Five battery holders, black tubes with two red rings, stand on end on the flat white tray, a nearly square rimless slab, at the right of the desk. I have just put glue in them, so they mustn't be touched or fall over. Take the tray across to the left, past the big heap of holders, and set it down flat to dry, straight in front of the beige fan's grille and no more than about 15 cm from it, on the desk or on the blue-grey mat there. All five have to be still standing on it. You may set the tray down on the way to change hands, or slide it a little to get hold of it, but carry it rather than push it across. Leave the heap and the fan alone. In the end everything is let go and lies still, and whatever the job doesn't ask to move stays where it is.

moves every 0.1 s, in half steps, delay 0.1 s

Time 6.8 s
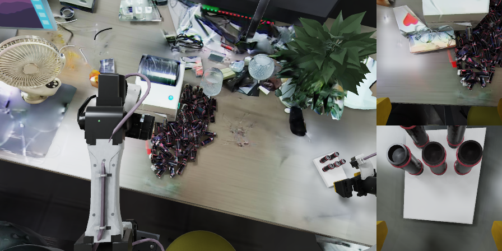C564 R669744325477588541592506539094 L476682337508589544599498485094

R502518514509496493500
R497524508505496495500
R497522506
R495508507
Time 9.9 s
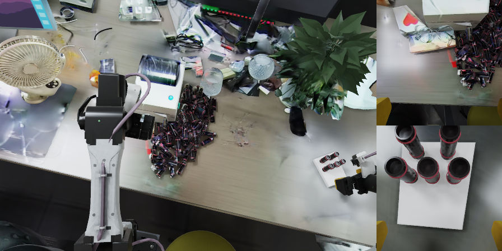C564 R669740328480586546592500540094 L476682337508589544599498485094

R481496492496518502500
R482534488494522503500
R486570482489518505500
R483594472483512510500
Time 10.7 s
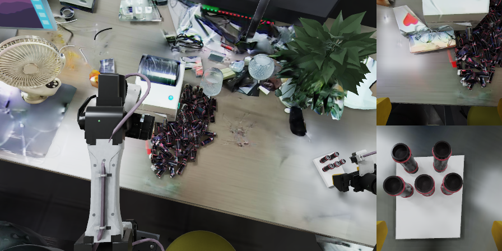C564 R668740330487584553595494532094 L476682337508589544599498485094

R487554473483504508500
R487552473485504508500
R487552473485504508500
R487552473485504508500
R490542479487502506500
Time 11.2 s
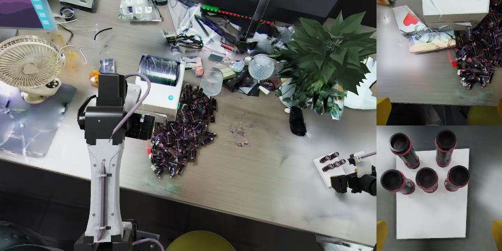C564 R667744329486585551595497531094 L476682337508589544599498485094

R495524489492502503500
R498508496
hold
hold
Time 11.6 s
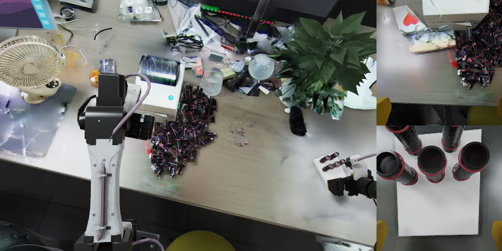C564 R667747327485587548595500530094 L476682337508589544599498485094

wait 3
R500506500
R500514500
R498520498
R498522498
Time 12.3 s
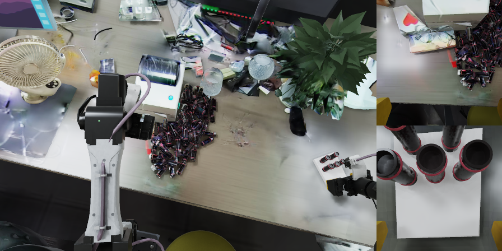C564 R667749327486587548595499530094 L476682337508589544599498485094

R498514498
R500512498
R500512500
R500512500
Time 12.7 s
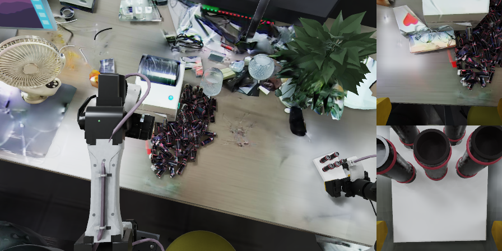C564 R666751326485587548595500530094 L476682337508589544599498485094

R500514498
R500516500
R500512500
R500508498
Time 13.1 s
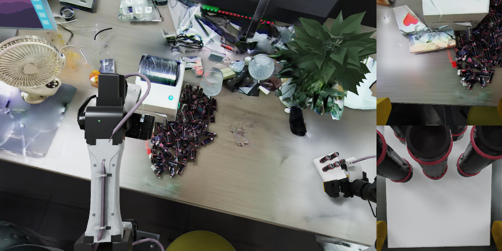C564 R666754326485587548595500530094 L476682337508589544599498485094

hold
hold
hold
R500500500500500500478
R500500500500500500478
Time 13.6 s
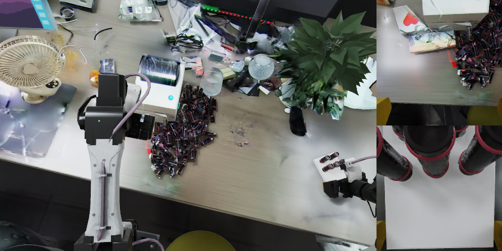C564 R666755326485587547595500530090 L476682337508589544599498485094

R500500500500500500486
R500500500500500500486
R500500500500500500486
R500494500
R500488500
R500476500
R500464500
R502450504
R507440509
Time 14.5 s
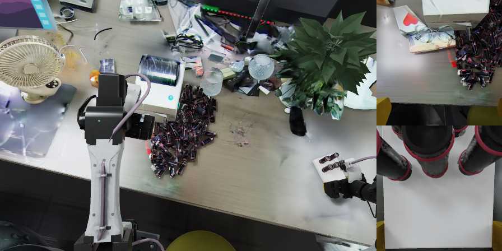C564 R665754325484588545595502530087 L476682337508589544599498485094

R514442516507500493490
R516448520511500493490
R519450524513500490490
R517450524513500492490
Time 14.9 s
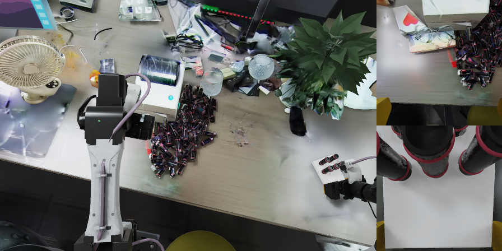C564 R664753323482589542595505530087 L476682337508589544599498485094

R517450524513500492490
R517450524513500490490
R514458520511500493490
R507474511505500495490
R500492504
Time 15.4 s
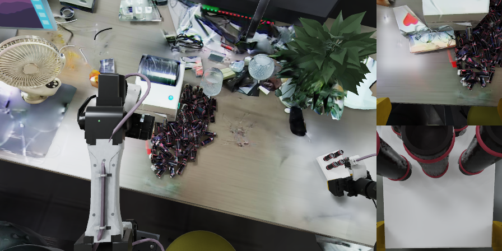C564 R666748326485587547595500530087 L476682337508589544599498485094

hold
hold
hold
R488498499
R479494496
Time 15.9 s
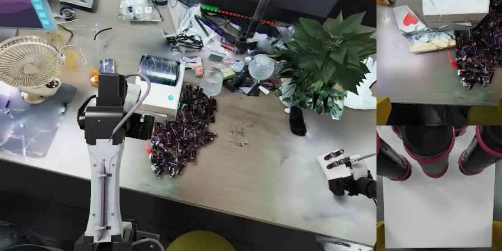C564 R666747326485587547595500530087 L476682337508589544599498485094

R453488491500504502490
R432488484498508502490
R398496474496518504490
R386500469495528505490
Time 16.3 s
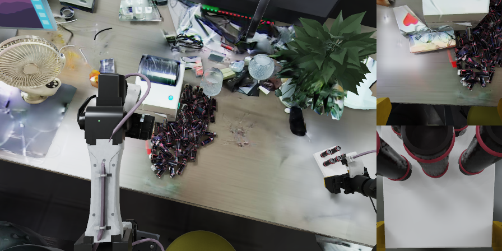C564 R658742327486586550595497530087 L476682337508589544599498485094

R377508464491540507490
R383514463491552507490
R389526461491564507490
R395532460489572507490
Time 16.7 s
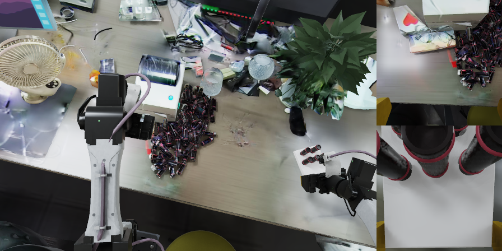C564 R634738325490585552598498521087 L476682337508589544599498485094

R403534461489580505490
R411532464492584503490
R417532463494584501490
R422528471498584496490
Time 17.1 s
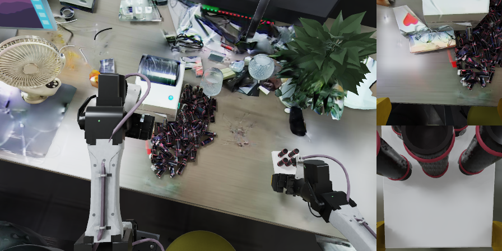C564 R610740319499587549600503497087 L476682337508589544599498485094

R418520485502578496490
R411506498509572495490
R408502503514562496490
R403506501514550496490
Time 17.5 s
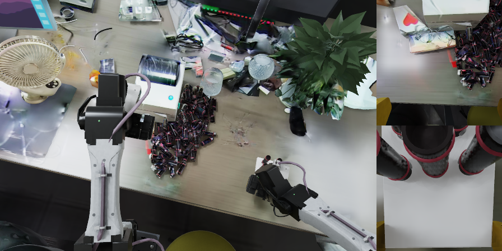C564 R591743313513590541595500470087 L476682337508589544599498485094

R416518504514538496490
R430528504513528494490
R460544505511520493490
R483554506509516491490
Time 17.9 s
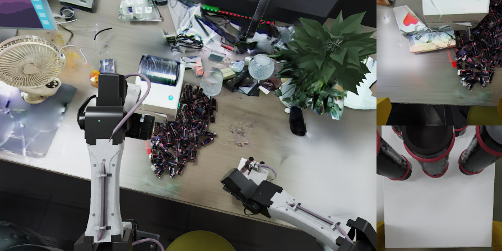C564 R573745312517590541590502457087 L476682337508589544599498485094

R501552510509512489490
R509548511507508489490
R513538511507506489490
R519536506505504487490
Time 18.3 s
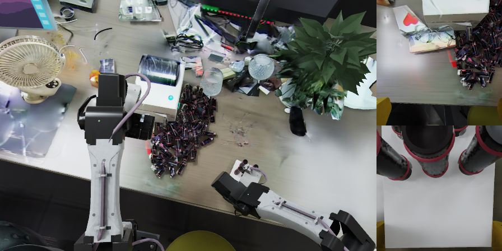C564 R570750312518589541588504453087 L476682337508589544599498485094

R525534503504502485490
R526530501504502483490
R530530499502502482490
R532530496502502482490
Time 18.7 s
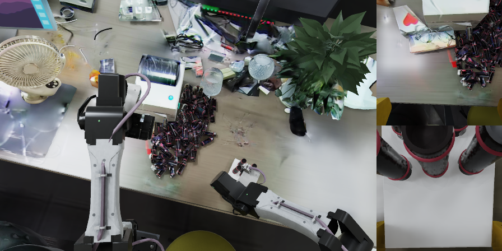C564 R568751313516589543588506453087 L476682337508589544599498485094

R530530497502502482490
R532528496502502482490
R528526497500502486490
R518514498501502490490
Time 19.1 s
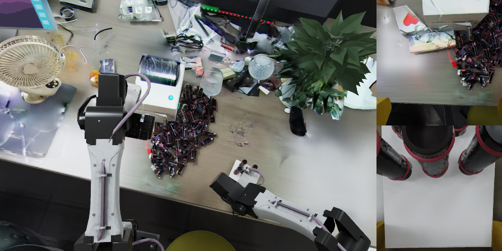C564 R571754312521588542588502452087 L476682337508589544599498485094

R508504501
R504500502
hold
hold
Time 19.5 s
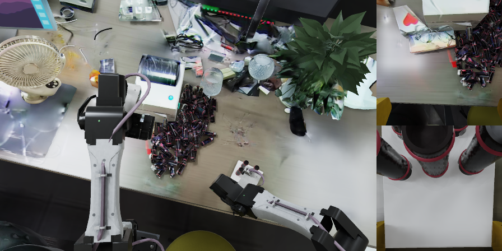C564 R572754313524587543588500452087 L476682337508589544599498485094

hold
R500502498498500500514
R500502500500500500508
R500500500500500500506
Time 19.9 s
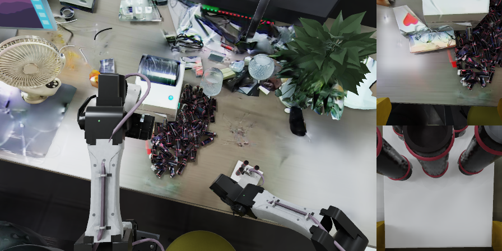C564 R572755313524587543588500452090 L476682337508589544599498485094

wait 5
R497502494
R495500491
R490500481
R487498475
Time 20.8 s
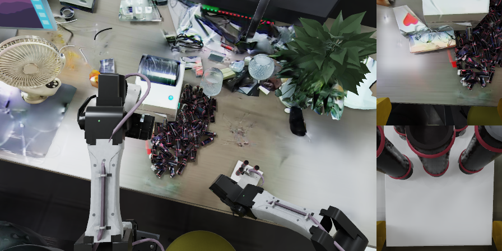C564 R572754312524587544588500452093 L476682337508589544599498485094

R482494466
R477488460
R478462464 L514504496
R477436474503502506500 L527508493
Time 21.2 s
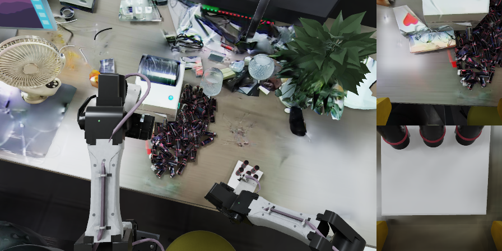C564 R570755305526587542588496453093 L476683337508589544599498485094

R483402492505502511500 L558520483500502500500
R482374504510502517500 L584524476
R516374514510502519500 L611530467506502499500
R551390520510502517500 L623536464506502499500
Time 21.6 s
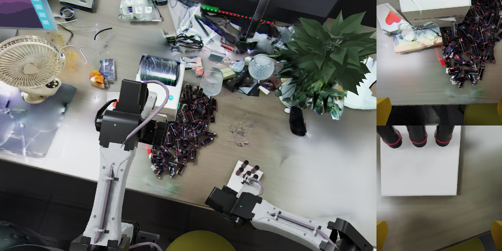C564 R572744301529587540588492453093 L489687335511590543598498478094

R598410525508496513500 L628542461504502500500
R633430521503490506500 L627544463504502500500
R647444517498480498500 L627544465506504499500
R641448518498472498500 L627546469506506499500
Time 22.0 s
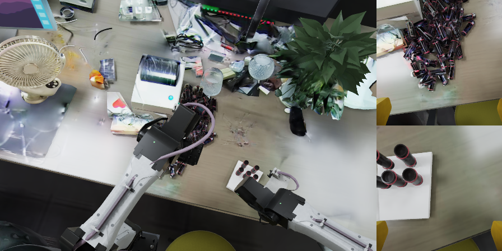C564 R589730305525587543586501449093 L514694328517589543594498466094

R639450516498464496500 L630552471504506502500
R637450514497458494500 L631554471504508502500
R632452513495456495500 L633554470506506501500
R628454513495452495500 L633554468506506501500
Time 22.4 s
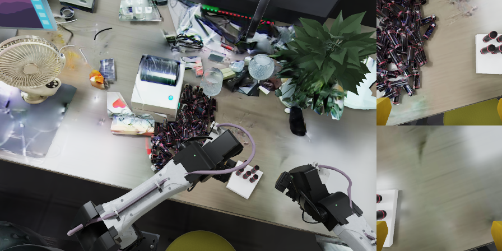C564 R615721309523586545588501453093 L539702321523588542590498455094

R614458513496454496500 L631558471504502502500
R601454518500454498500 L632554475506500499500
R569448524506458501500 L617564482508496497500
R550446528508464501500 L599580486507494495500
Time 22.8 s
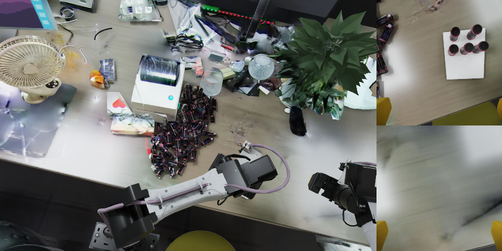C564 R639718309520589542592498460093 L561715315524588541586500449094

R517460524508470501500 L560594495506492497500
R500468518508476503500 L528606499504492502500
R491472513510482503500 L500594500503494506500
R493470513510488503500 L494576501503496506500
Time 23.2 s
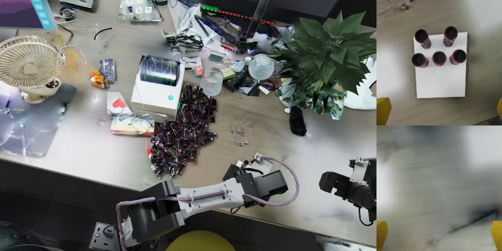C564 R644716311516589543595498470093 L572730313526587543587498451094

R493470513510492503500 L494542501
R495470513510494501500 L496520500
R497476510508496501500 L498510500
R498484504506496501500 L498508502
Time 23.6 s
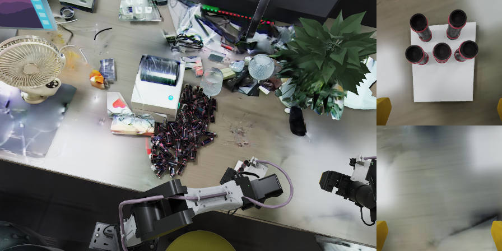C564 R644714312514588546596499473093 L572736313525587542587499451094

R498490502 L498508500
R498492500 L498508500
R500494500 L498508500
R500494500 L498506500
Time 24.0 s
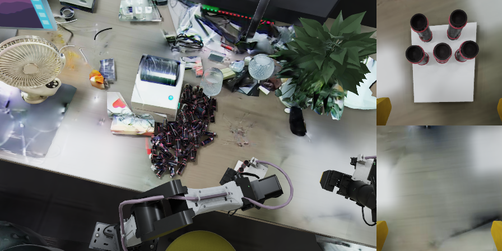C564 R643713312512587547597500475093 L572737313525587543587499452094

hold
hold
hold
hold
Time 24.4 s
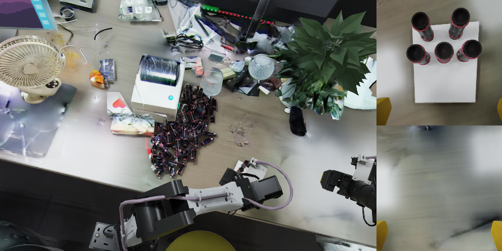C564 R643712312512587548597500475093 L571737313524586544588500452094

L502510498
L502520498
L500538496
L498548496498502502500
L498550496
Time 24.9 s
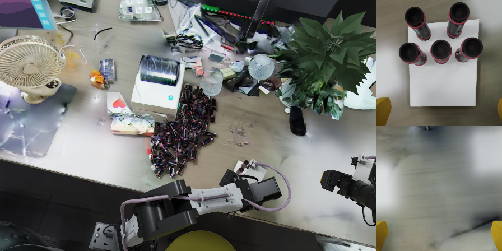C564 R643712312512587548597500475093 L572741313525586544588499452094

L498544496
L498534496
L498528496
L500522498
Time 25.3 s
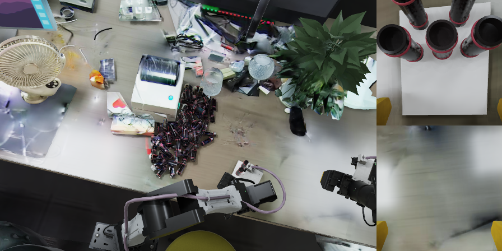C564 R643712312512587548597500475093 L572748313524586544588500452094

L500520498
L500516498
L500516498
L500518498
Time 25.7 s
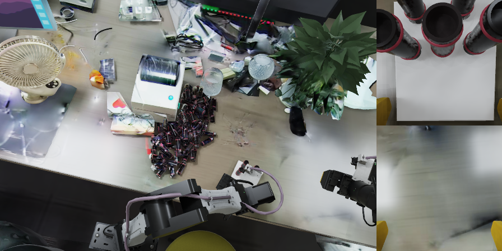C564 R643712312512587548597500475093 L572751313524586544588500452094

L500514498
L498510496
hold
hold
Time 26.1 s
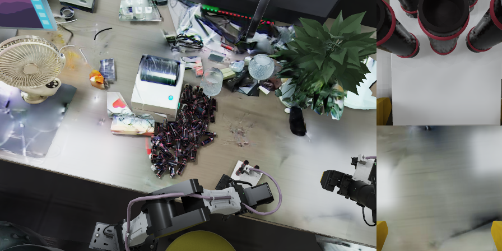C564 R643712312512587548597500475093 L571754313524587544588500452094

hold
hold
L502500500500502500478
L502500500500502500478
L502500498500502500486
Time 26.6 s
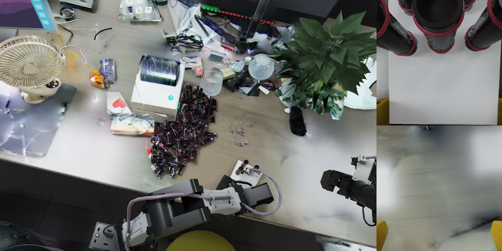C564 R643712312512587548597500475093 L571754313524586544587500452087

L502500500500502500486
L502500500500502500486
L500494500
L500488500
L502476498
L502464500
L504452500
L506440501
L510444503501500494490
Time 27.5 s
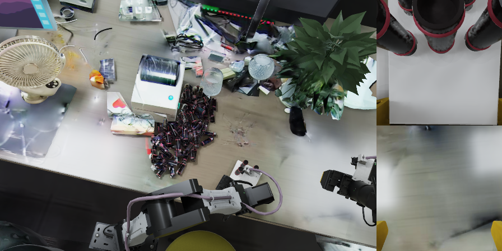C564 R643712312512587548597500475093 L570753312521588543587503451087

L517448504501500490490
L521450506503500488490
L521452506503500488490
L521452506503500488490
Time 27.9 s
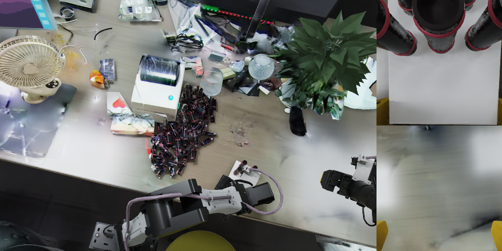C564 R643712312512587548597500475093 L569752312520588543587504451087

L521452506503500488490
L519456506503500488490
L511472505501500492490
L502490502
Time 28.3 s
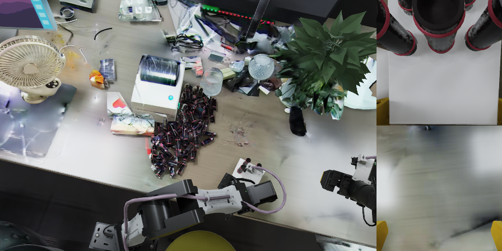C564 R643712312512587548597500475093 L572747312524587544587500451087

hold
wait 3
L490496503
L482490504
L462472506
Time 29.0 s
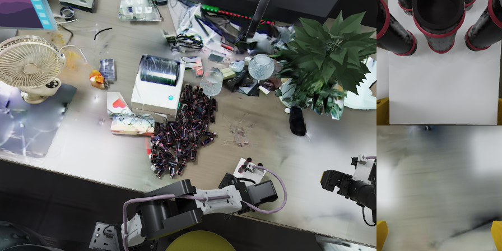C564 R643712312512587548597500475093 L572746312525587543587499451087

L441460509
L411450514
L395446514
L385454515
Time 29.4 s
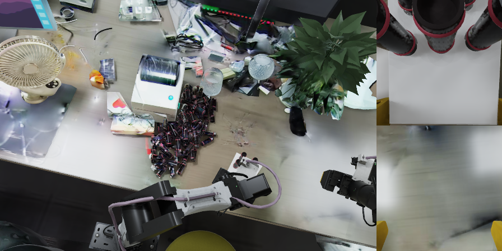C564 R643712312512587548597500475093 L563736314526586544587498452087

L381460516500504504490
L375482517499502506490
L371496515497500508490
L369512515497496508490
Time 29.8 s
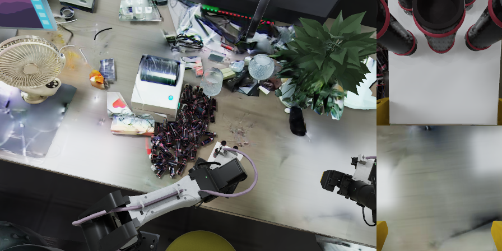C564 R643712312512587548597500475093 L543725318526585546589497454087

L369520515495494509490
L371526513495490509490
L373526513495486507490
L374528511495484507490
